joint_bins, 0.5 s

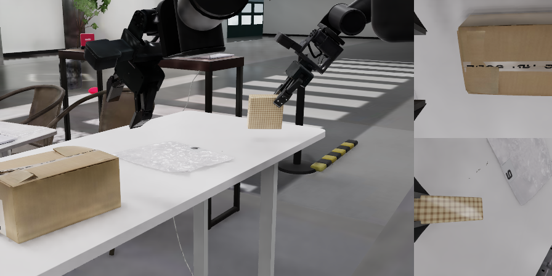R joints -28 -68 64 -102 -49 22 2, 416 -296 127, 51 33 -80, 67 -73 13, 24. L joints 0 60 -31 -121 142 -39 47, 419 318 185, 53 -4 -85, 85 -6 53, 75. Camera -291 961 373, 59 -77 -25, -79 -61 0

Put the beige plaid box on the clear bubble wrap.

123 157 142 120 175 139 91 41 128 128 128 128 128 128 128 180
